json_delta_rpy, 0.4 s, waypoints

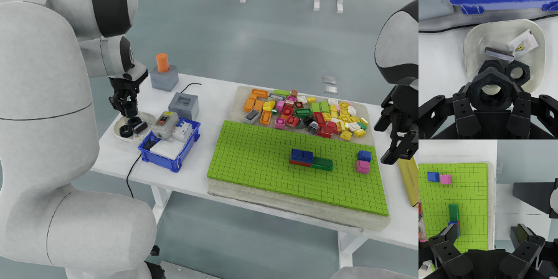R 332 -247 267, 1 1 -100, -100 -1 -1, 85. L 527 480 39, 0 1 -100, -99 15 0, 52. Camera -115 2 679, 65 18 -74, 26 -96 0

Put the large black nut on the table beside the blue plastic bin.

{"left": {"position": {"x": -6.4, "y": -8.9, "z": 51.6}, "rotation": {"roll": -0.5, "pitch": 0.7, "yaw": 0.0}, "grip": 0.14}}
